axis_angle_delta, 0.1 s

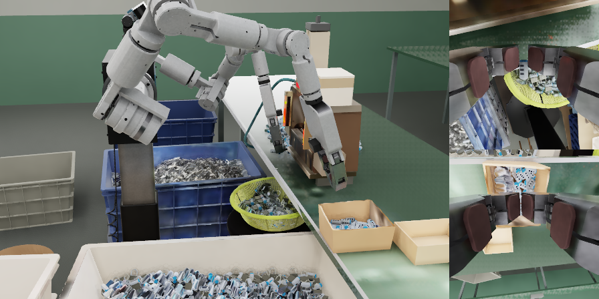R 595 -517 177, 34 8 -94, -1 100 8, 17. L 569 58 75, 21 -19 -96, -27 -95 13, 17. Camera 84 -1769 769, 13 93 -34, 99 -14 0

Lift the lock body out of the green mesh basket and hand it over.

right position: 0.0 0.0 0.0; gripper: 1.7
left position: 0.4 0.3 0.2; rotation: 0.09 0.05 1.00 0.7; gripper: 1.7
